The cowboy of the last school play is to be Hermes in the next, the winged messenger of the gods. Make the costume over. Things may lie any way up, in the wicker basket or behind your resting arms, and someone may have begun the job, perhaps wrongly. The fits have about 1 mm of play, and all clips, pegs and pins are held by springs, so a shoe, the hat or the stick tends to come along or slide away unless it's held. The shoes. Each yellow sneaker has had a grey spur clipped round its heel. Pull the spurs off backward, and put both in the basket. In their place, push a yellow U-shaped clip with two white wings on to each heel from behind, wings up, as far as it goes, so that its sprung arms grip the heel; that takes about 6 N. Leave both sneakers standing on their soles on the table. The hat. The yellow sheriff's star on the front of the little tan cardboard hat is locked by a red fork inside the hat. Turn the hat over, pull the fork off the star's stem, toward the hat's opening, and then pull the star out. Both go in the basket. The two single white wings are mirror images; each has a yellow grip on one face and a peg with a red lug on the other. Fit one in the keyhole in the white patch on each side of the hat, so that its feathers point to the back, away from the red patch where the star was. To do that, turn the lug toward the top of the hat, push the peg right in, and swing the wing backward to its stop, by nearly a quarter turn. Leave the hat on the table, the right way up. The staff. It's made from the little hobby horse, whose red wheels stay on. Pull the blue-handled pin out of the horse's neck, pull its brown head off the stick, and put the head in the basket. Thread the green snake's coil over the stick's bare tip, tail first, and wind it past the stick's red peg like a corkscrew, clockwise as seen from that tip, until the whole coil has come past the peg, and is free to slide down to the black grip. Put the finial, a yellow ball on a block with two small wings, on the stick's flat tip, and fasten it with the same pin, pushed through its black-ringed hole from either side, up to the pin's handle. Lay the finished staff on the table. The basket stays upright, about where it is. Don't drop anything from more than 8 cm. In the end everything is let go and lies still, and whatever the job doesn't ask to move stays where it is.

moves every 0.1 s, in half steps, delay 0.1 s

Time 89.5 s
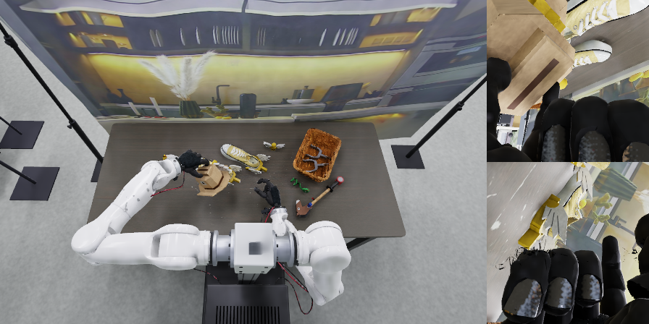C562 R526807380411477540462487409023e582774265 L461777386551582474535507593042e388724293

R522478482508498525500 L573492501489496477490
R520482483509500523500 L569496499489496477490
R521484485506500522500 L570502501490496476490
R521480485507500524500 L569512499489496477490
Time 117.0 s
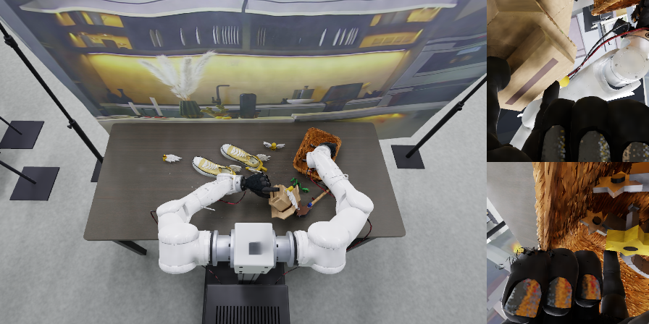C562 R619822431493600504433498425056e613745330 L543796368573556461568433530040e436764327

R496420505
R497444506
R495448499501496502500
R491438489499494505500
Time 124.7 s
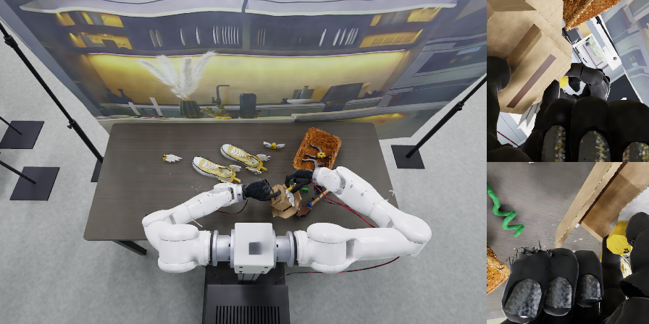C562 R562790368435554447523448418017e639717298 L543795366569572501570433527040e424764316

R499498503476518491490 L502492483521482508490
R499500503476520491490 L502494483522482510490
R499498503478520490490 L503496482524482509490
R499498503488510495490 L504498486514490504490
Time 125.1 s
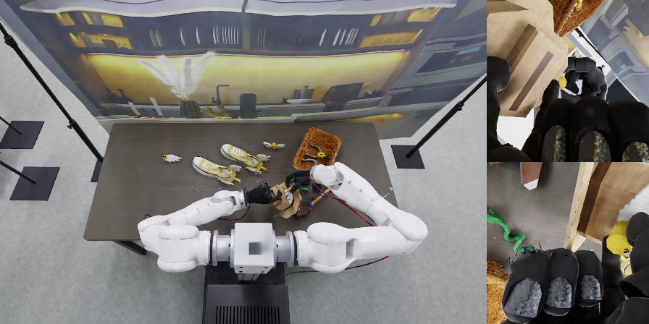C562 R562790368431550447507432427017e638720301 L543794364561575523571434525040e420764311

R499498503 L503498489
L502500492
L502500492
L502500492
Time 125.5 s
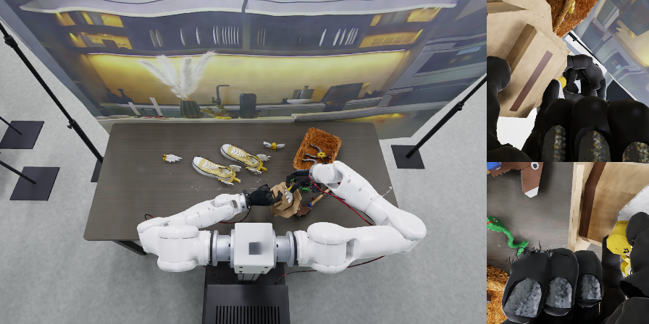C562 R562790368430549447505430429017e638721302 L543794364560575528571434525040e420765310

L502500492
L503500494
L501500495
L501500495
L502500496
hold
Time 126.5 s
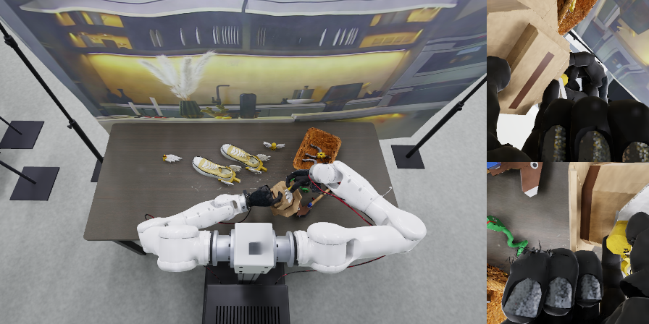C562 R562790369430549448504430429017e638721302 L543794363560575528571434525040e420765309

R502500499491508493490 L500498496507492505490
R502498499493508495490 L498498497509490507490
R500498500493508495490 L498498497509490504490
R502500499490506494490 L499500498509492504490
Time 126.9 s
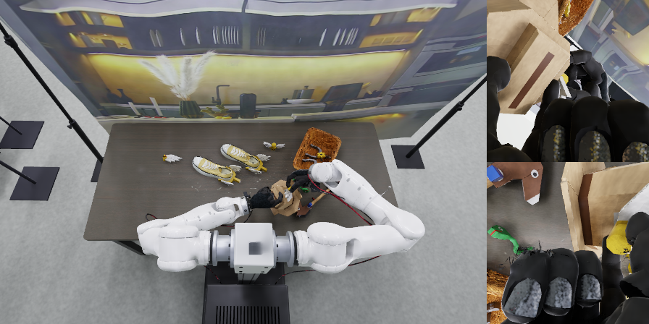C562 R562790369428548449497426433017e637721303 L544793362556575536572435525040e420765308

R500500500494504497490 L497502499505494504490
R501500502
hold
L498502504
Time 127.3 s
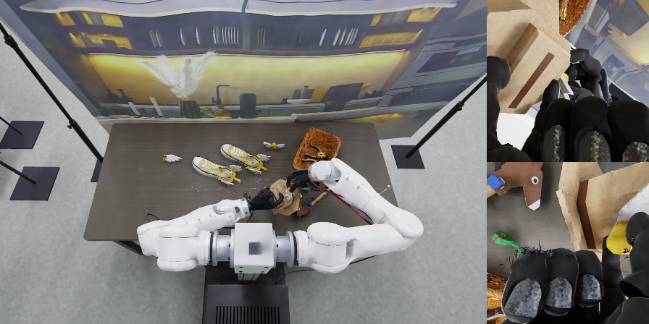C562 R562790369428547449495423436017e637722304 L544793361554575539572435525040e420765307

L498502504
L498502504
L498502504
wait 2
R503500501503496501490
R504500500506494503490
R508496502505496501490
R510494501
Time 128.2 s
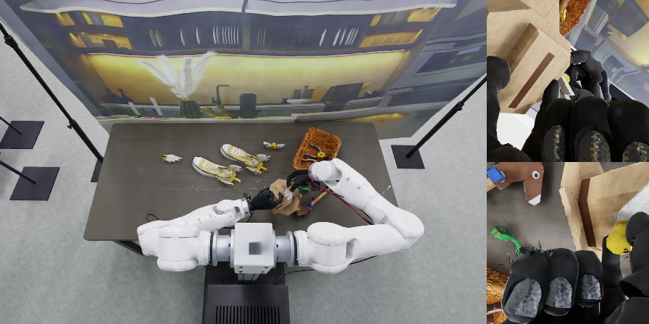C562 R562789369428548449497425434017e637722303 L544794362553575540572435525040e420765307

R507496500
R509494499
R510492501
R507494500
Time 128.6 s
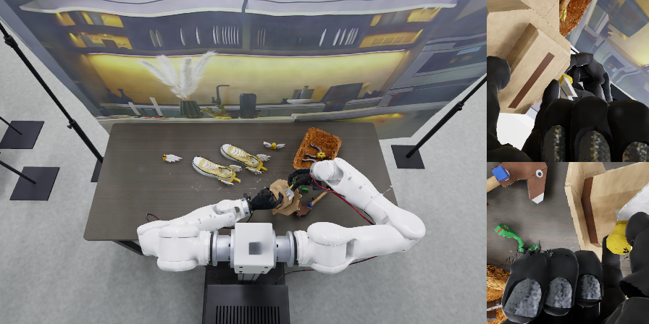C562 R564788370429548449497426433017e637721303 L544794362553575539572436525040e420765307

R507494500
R510494501
R508496502
R508496502
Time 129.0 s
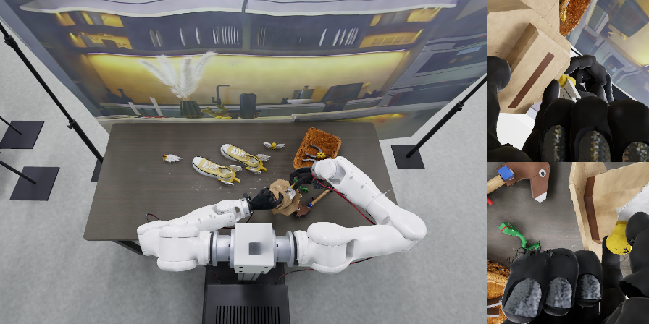C562 R565787370429548449497426433017e638720303 L544794362553575539572436525040e420765307

R510492501
R510494501
R504500500
hold
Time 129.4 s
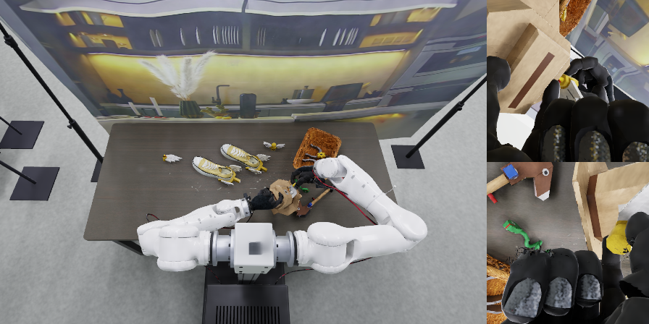C562 R567785371429548450497426433017e638719302 L544794362553575539572436525040e419765307

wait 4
R522468506500500504490 L464468505495492503490
R543436514502498508490 L425438511490482506490
R544426523509500507490 L418440511490482506490
R528434516510502508490 L431462506490484506490
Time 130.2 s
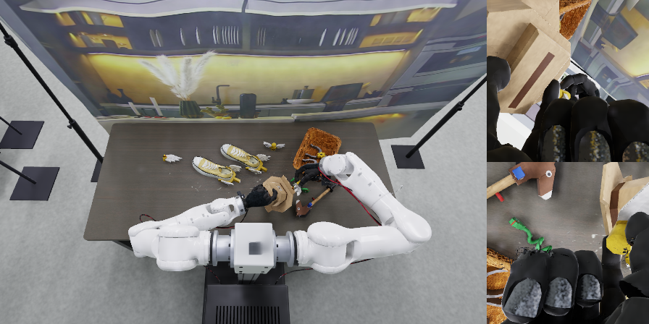C562 R571778372427546449501426433016e639716300 L534787364547578540572439534040e412760305

R518438508507500512490 L433476505488484507490
R513458506505500509490 L457482502492490502490
R481492507509498495490 L454490504493490504490
R449514504515492486490 L437496507490486506490
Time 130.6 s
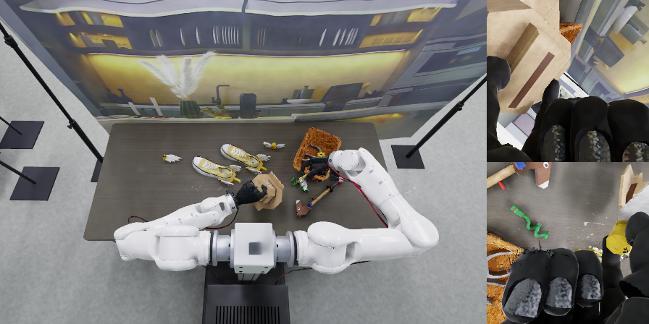C562 R574769374425545451504429429016e639712297 L522782365540583539570445545040e404753301

R427516501517488485490 L427494510490482506490
R449510500511492491490 L452494505493488504490
R448510498509492492490 L452498505491488505490
R442518504512492486490 L440502508490486506490
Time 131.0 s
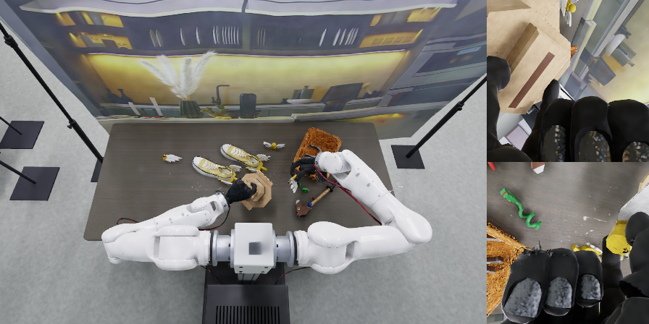C562 R564772375432556452502436423016e638717302 L510782367533587537567451555040e397745298

R426518500515490486490 L427502510491484508490
R448512498511492491490 L450500506493488504490
R450512497511492491490 L452502505491488505490
R443518501513492487490 L440504508490484506490
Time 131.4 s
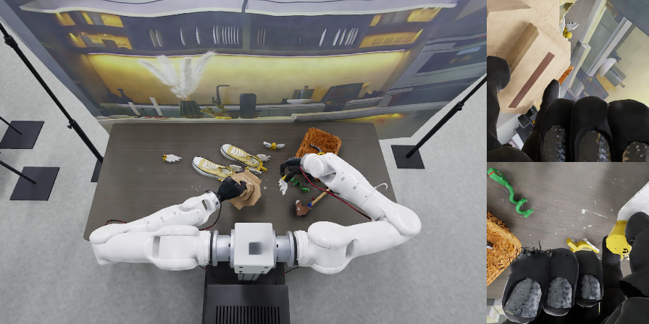C562 R553775376441566455500444417016e635723309 L498782368526591534563458565040e392736295

R426520497513488487490 L427504510491482508490
R450512497508492490490e473538537 L450504506491488505490
R450514497508492490490e468536537 L452506505491488505490
R441520502513492487490 L440506508490486506490
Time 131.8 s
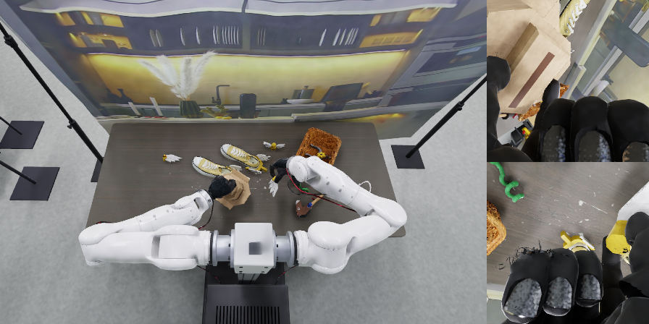C562 R542779376450575458500451413016e630730318 L486783370519594530558465574040e389726293

R428524496515490486490 L427508510489484509490
R449516495510492489490 L451504508494488506490
R449520495508492490490 L451506508493488504490
R444526503513492487490 L440510508490484506490
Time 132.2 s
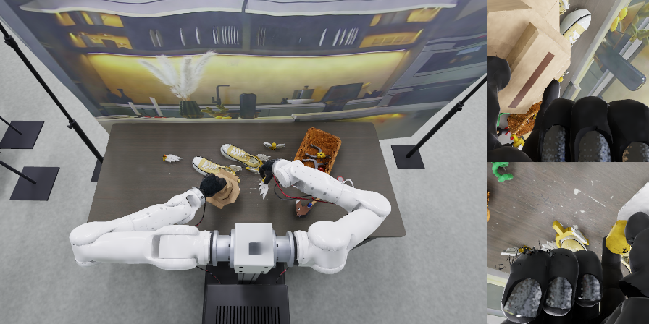C562 R531783377459583463500460408016e622736327 L475784372512596525552472581040e387717292

R433532497512490486490 L425512511489482509490
R454522497507492489490 L449508509494488506490
R455522499510492489490 L449508512494488506490
R446528506513494487490e438530532 L439514510491486505490
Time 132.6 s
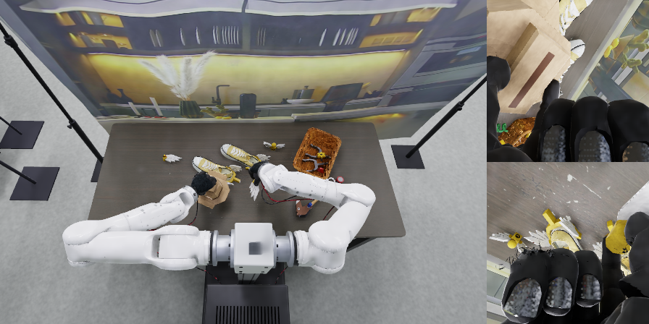C562 R520788377468589469502468405016e612739336 L463786373505598519544480588040e386710291

R434536499512490486490e424536533 L426516513491484508490
R455528494506494490490 L449512509492488507490
R459528497507494489490 L451518508492488507490
R447530505513494487490 L442526508491486505490
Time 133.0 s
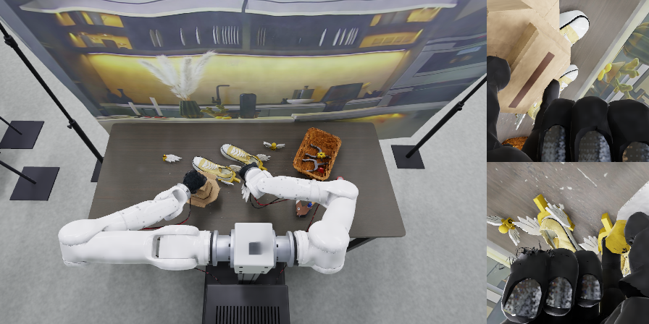C562 R510793378478594475504475403016e600744341 L451789375500599514536487592040e386705290

R437538500514492485490e423530515 L430532511490484506490
R458528499510494489490e445530502 L452524505491490505490
R457534493506494490490 L458532504493490504490
R450536502511492487490 L455546506493488504490
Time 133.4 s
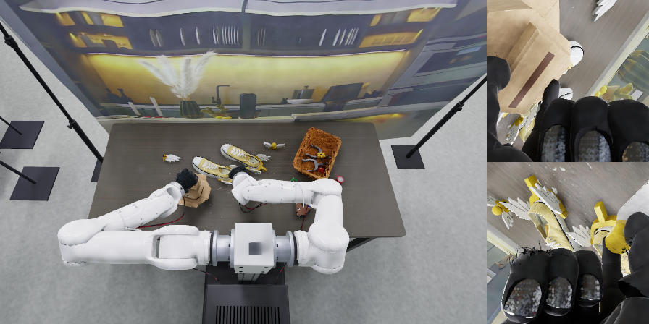C562 R500799379487598483507484402016e587748344 L441794377495600508528494596040e386705290

R437540500514490485490 L446558504490486506490
R462528502510496489490e449528488 L465540500493492504490
R462530502508496490490e449532481 L481536499
R450540502509494488490 L490542499498498501490
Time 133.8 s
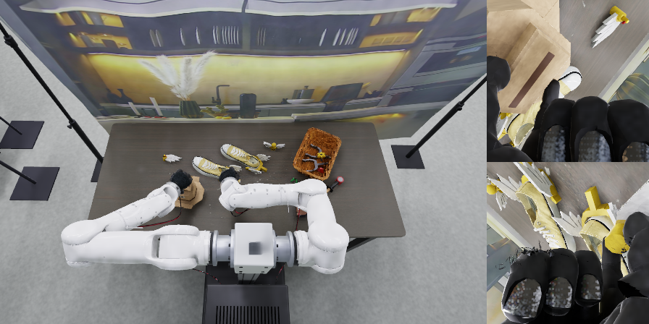C562 R490805380496600492511492401015e574751345 L433802378492600504522498598040e386709291

R437542500512490486490 L486550496496496500490
R462528499510494489490 L491534496
R463530501510496489490e448522475 L495522496
R451538503512494486490e432526463 L501520497
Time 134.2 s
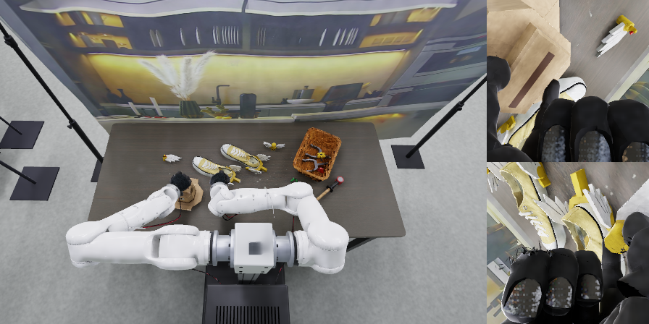C562 R480811380505600500515499401015e562754342 L431809379491600502520499598040e386714291

R440548496510492485490 L501522497
R465530500507496491490 L500516496
R484538500504498495490 L500508496498500501524
R485554502504498495490 L500504496498500501524
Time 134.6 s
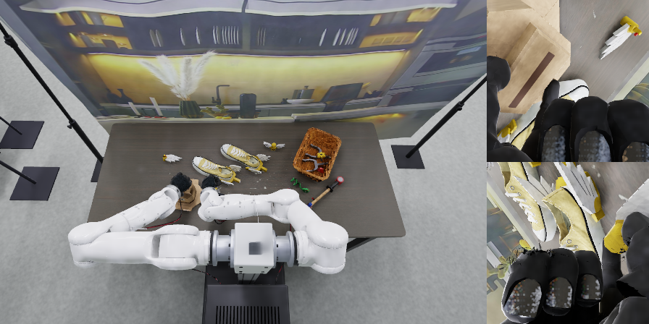C562 R471818381512599507519504402014e550757336 L431811379491600502520499598040e387716291

R491552496 L501504497500500500519
R498538497e487520470 L502504496
R502518499500500500525e497518479 L503474501
R500508496498502501525 L500444504499500503500
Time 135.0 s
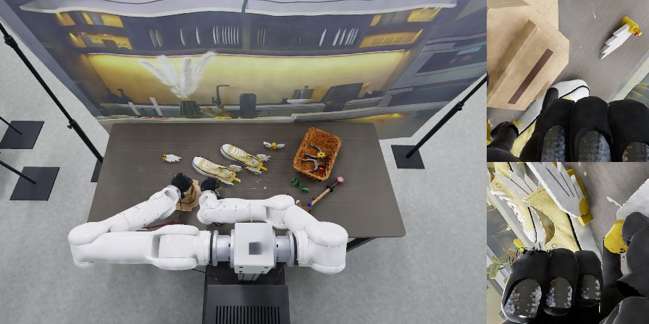C562 R469826381514599509521506402015e546760332 L431811378491600502520500598058e386716291

R500500500500500500518 L500434512
R501504497 L488462535503508510474
R501504497 L475486556503512517474
R501504497 L464490570504510519488
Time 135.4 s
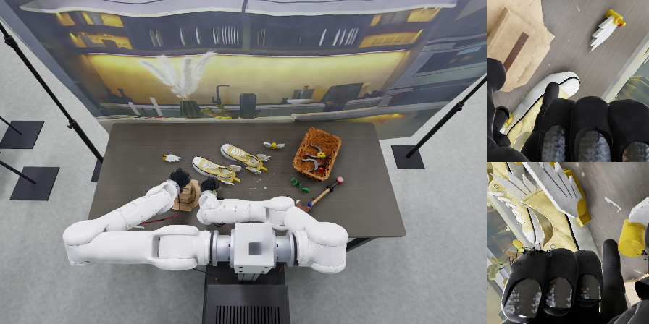C562 R469826381513599509520506402034e546760331 L430803382486599502524501597039e386712291

R501504497 L477490548504506511500
R501504497 L476496549504506511500
R501504497 L472506558503512517500
R501502497e503510489 L464506570504512519500
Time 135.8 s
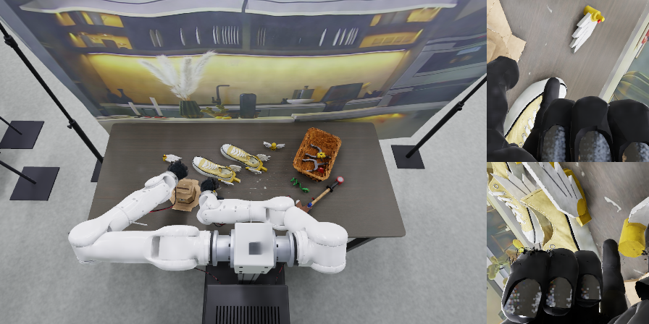C562 R469826381513599509520506402034e546761331 L424802392475597505531503595033e387719294

R502502496e503510489 L476502549503506512500e512544512
R503504498 L476508546504506511500e514546512
L471518554504508514500
L466526561503508517500
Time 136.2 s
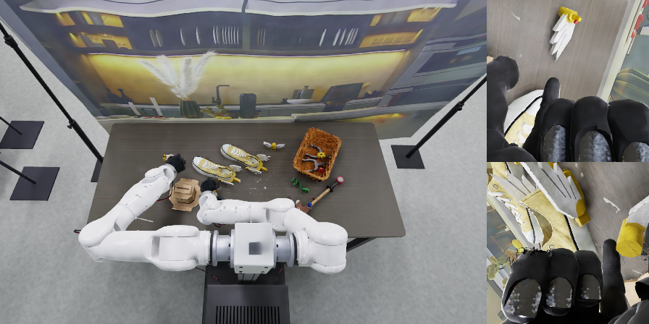C562 R469826381514599508521506402034e546761329 L419804403465593510538504593033e390728297

L477514544502506511500
L479522540502506511500
L474530550502510515500
L475538552502510515500
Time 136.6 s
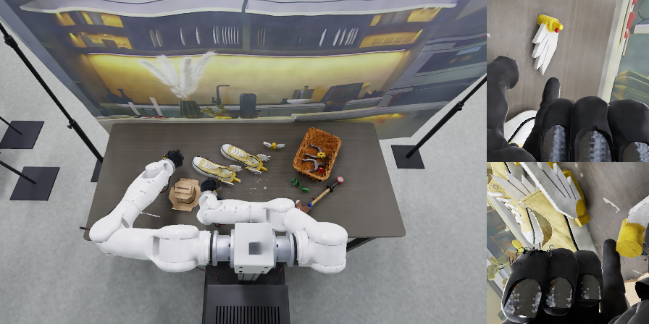C562 R469826381513599508520505402034e546762329 L414809413457589514543507590033e394736303

L478524538502506511500
L483522531500504507500
L483520531501504509500
L486520527501504509500
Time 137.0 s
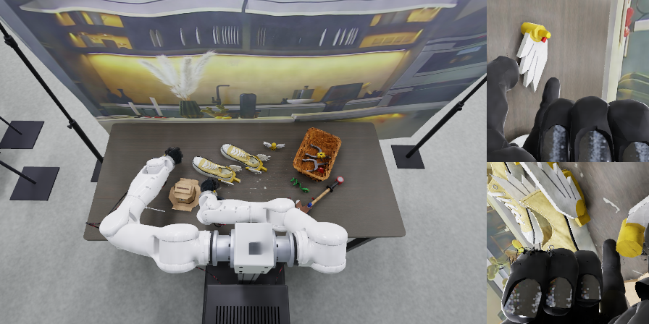C562 R469826381513599508520505402034e546762329 L410814421450585517547510588033e398741309

L487516521501504506500
L490514518500504504500
L492510514
L495508512500502504500
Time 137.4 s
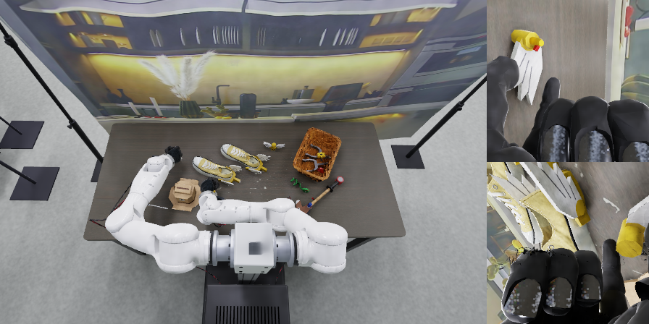C562 R469826381513599508520505402034e546762329 L408817425447583519549511587033e401743313

L495508512
L495510512501502502500
L494508513502502503500
L495506507
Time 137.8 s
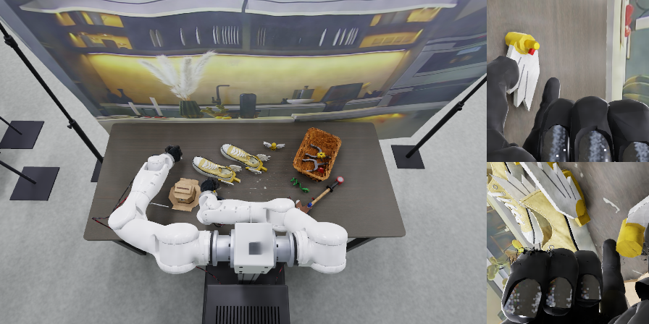C562 R469826381513599508520505402034e546762329 L406819428446582520550512586033e402744315

Re501508490 L499502503
Re501508490
hold
hold
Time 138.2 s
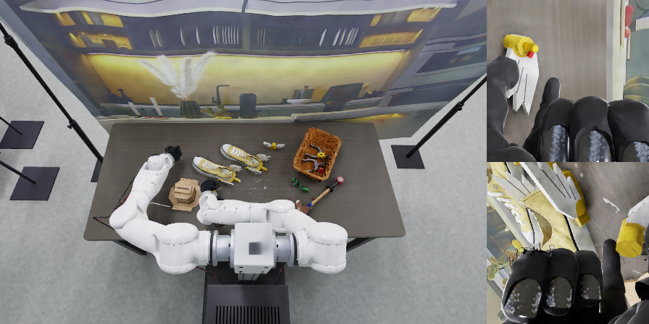C562 R469826381513599508520505402034e546762328 L406819428445581520550512586033e403744316

hold
L483510510
L468520517498502501500
L474516511
L478514510
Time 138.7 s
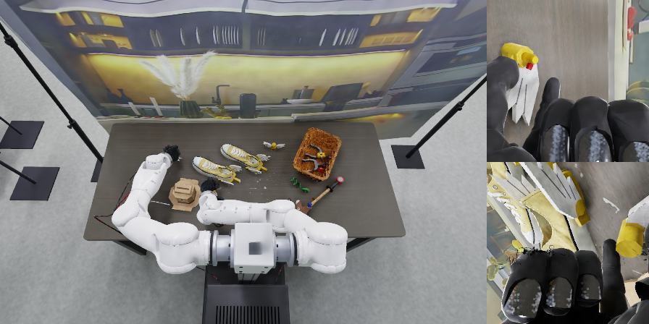C562 R469826381513599508520505402034e546762328 L403821430445581520551513585033e405745318

L479514512
L477514509
L483510507
L488508507
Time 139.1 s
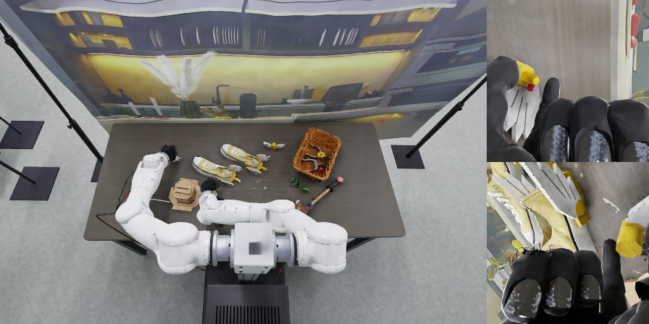C562 R469826381513599508520505402034e546762328 L399824432445581520551513585033e407746321

L498508501500500500483
L504508495500500500483
L511510491500500500493
L511510491
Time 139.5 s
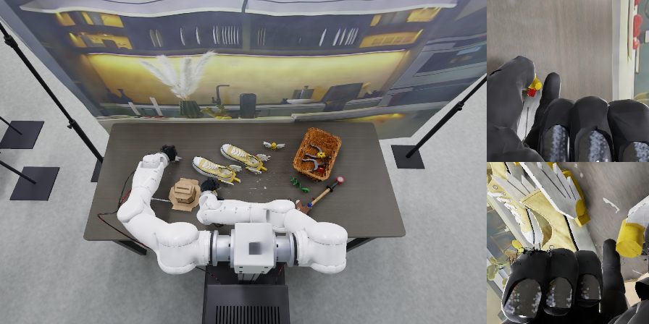C562 R469826381513599508520505402034e546762328 L398825432445581520551513585016e408746322

L509510492
L504506495499500498484
L504504495499500498484
hold
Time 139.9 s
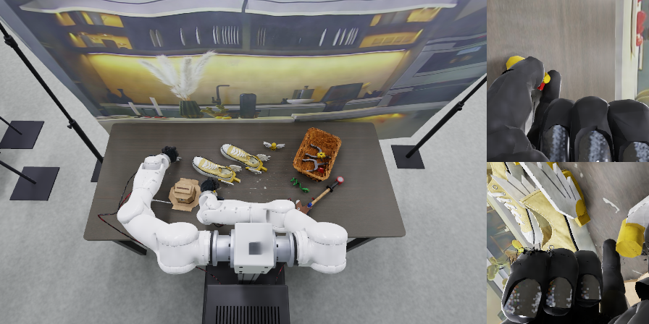C562 R469826381513599508520505402034e546762328 L400827431445581521551513585006e408747321

hold
hold
hold
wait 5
R498462497499500503500 L502466496501500497497
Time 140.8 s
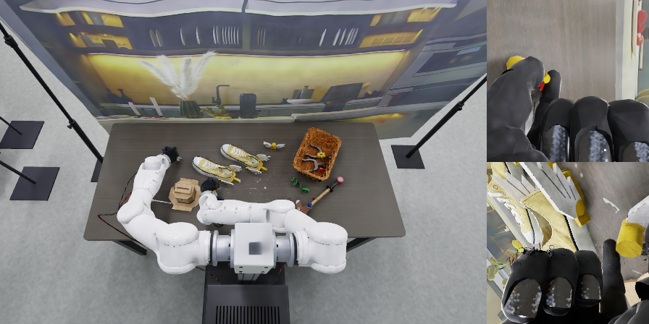C562 R469826381513599508520505402034e547762329 L400827431445581520551513585006e407746320

R495424491 L506428494
R496424498500498516507 L523426484505500488497
R507452500497496527507 L547448470506502475497
R520476502495498526500 L548468463505502476497
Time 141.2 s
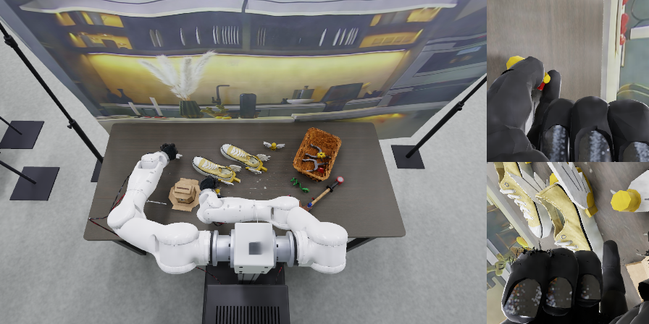C562 R470817378507600505520504402039e552762331 L403816428451585521551508586006e401742315

R515476498496498528500 L545470462506500475497
R517478497496498528500 L550470459507500473497
R521482500496500525500 L546476459505502476497
R522480501496500525500 L547476461505502476497
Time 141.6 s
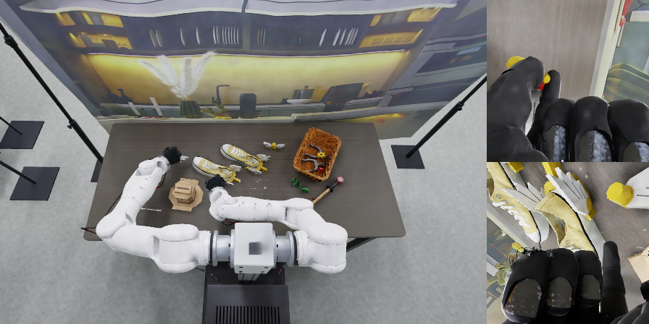C562 R474814377489599500521503402040e566765331 L413810420468592524551496586006e395738306

R524478502496498528500 L550472459505500474497
R524478505496500525500e557516467 L544474460506500475497
R526478505496500525500e555514463 L546478459506502475497
R528478504496500528500 L550480455505500474497
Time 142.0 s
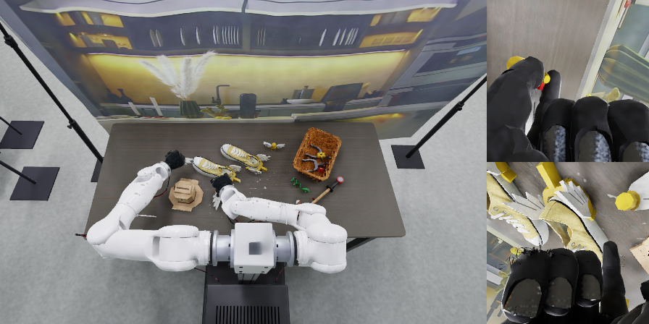C562 R479812377471595495522502402040e578767326 L422805412485595527549483586006e392733299

R531480510498500524500 L546482459505500476497
R530478508496500525500 L547486458505502476497
R536476509496500528500 L553486455504500472497
R534478510497500523500 L546492459505500476497
